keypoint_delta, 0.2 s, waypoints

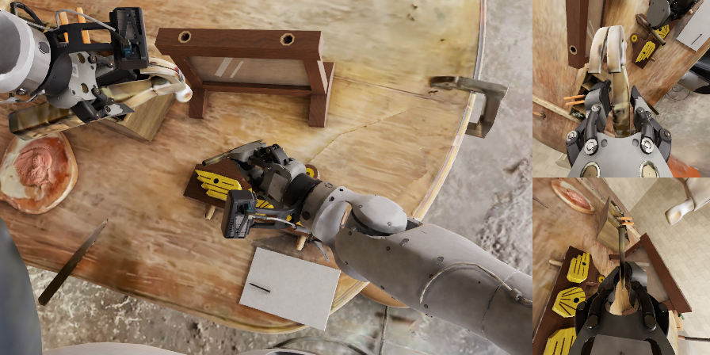R -211 711 301, -80 6 59, 38 -71 59, 8. L -336 563 341, 23 95 21, 15 18 -97, 32. Camera 851, -21 92 33, 97 23 0

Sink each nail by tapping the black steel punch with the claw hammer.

R478491519501504499490511487 L479507518492496531501507470
